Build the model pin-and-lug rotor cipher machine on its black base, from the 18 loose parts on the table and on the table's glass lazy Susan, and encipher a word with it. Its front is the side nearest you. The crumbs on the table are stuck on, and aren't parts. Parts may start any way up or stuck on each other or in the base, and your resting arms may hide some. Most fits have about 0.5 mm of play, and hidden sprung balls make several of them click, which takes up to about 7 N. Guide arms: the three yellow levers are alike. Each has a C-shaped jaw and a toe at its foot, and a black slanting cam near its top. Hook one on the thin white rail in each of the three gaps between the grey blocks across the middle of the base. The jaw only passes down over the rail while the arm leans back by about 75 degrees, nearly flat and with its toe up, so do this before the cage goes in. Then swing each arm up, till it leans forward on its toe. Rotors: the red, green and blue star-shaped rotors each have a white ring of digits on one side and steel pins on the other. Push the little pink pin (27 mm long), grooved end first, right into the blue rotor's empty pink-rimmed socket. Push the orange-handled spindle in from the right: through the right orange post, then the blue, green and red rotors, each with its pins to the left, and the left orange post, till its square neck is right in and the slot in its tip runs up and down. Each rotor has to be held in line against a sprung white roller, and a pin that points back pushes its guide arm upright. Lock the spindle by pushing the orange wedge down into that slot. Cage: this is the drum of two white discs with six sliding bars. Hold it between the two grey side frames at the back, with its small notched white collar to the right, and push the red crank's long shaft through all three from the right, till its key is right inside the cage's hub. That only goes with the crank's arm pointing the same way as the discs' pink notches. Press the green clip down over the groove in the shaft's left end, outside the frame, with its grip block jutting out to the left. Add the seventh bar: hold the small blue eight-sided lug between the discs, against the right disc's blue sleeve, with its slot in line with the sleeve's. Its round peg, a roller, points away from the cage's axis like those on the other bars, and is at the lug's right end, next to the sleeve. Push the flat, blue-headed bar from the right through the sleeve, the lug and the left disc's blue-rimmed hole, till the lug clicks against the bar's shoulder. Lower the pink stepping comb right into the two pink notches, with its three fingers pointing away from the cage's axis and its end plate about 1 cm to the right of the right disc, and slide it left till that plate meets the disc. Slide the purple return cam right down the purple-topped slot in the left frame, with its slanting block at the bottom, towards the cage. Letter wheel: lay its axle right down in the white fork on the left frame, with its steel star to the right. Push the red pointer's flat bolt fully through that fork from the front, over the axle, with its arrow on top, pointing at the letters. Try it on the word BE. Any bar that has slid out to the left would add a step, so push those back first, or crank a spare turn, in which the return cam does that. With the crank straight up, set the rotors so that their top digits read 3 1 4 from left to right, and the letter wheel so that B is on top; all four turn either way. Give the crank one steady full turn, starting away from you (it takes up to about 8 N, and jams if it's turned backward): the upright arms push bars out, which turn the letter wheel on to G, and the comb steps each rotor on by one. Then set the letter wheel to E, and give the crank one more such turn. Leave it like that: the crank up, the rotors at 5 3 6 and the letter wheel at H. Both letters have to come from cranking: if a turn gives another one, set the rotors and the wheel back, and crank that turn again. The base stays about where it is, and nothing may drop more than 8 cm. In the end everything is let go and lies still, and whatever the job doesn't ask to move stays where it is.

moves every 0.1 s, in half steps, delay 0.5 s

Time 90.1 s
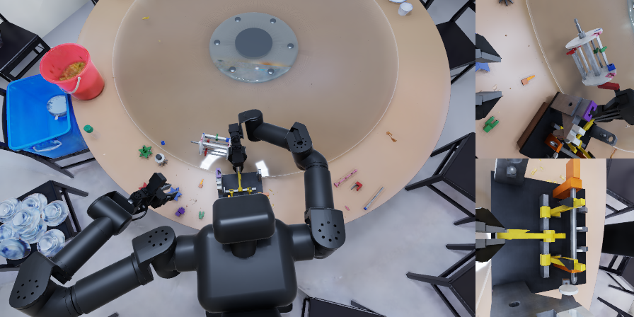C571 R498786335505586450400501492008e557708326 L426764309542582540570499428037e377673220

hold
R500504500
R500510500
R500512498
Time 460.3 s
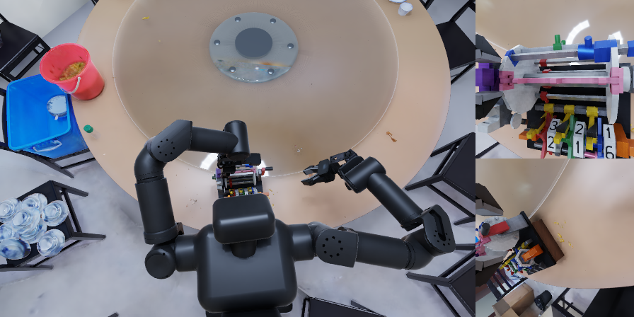C571 R568759319428569492470459414051e633693251 L479766330475597497510500401038e444661316

R479456523491512526500 L492448558512494484500
R487462522493510522500 L480470563514494484500
R489464522493510520500 L476482561512494484500e443486484
R492478514494506512500 L485486540508496488500e466486485
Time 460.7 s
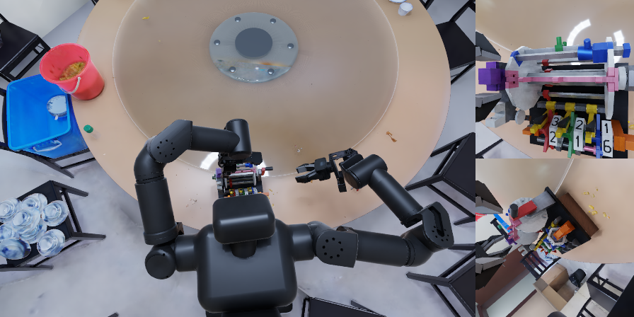C571 R559749320412547491477443421054e633693253 L480761330475597497510499401040e443659315

R494478516494506514500 L473486539510498490500
R493466522495510518500 L467486549512498486500
R495464524493512520500 L458484557514496484500
R496476516496508514500 L475488535508498488500
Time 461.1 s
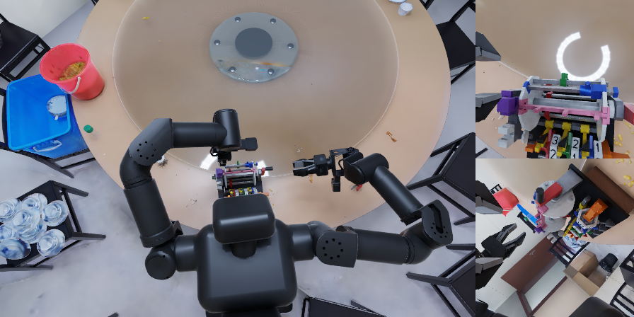C571 R554740324404528497483433428054e633693255 L478753342485599503515506401040e434655312

R501478520496508512500 L471488529508498488500
R503468530495510518500 L459484541512500486500
R505464536495512518500 L445482548514498484500
R503478522496508512500 L467488529510498490500
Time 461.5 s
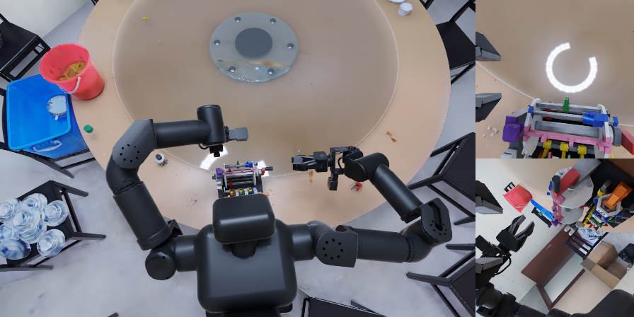C571 R553733328401515501488428432054e633693256 L472750352494599511518512402040e424654309

R505478524496510512500 L463488521508500490500
R507470532493512518500 L453484527514506486500
R509466536493514518500 L435484532516502484500
R507480522496508512500 L460490517508502490500
